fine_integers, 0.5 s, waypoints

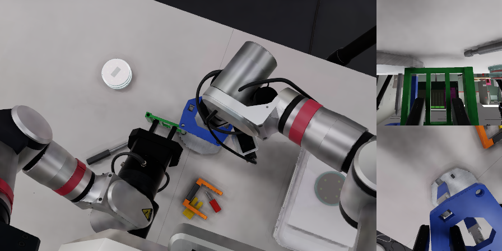R 359 3 136, -1 0 -100, -66 75 0, 23. L 288 121 69, 83 -2 -56, 3 100 -1, 31. Camera 165 19 1067, 15 5 -99, 33 -94 0
35922,338,13624,11056,-29347,-46,2304,28842,12085,6928,250,21649,-205,3139

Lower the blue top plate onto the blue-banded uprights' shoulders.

36008,373,12989,11080,-29353,-44,0,28849,12083,6942,249,21647,-208,0
